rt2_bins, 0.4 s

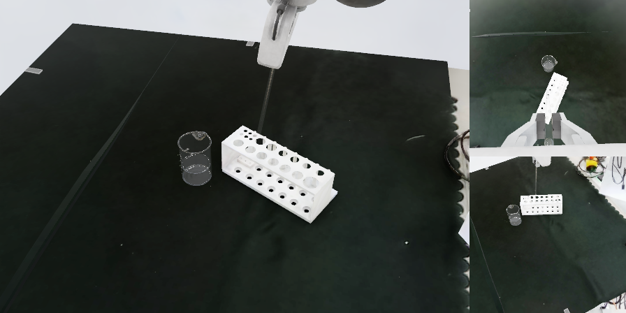R 504 3 325, 12 2 -99, 0 -100 -2, 7. Camera 395 702 764, 18 -70 -69, -97 -25 0

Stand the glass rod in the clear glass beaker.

0 184 128 106 125 84 128 244
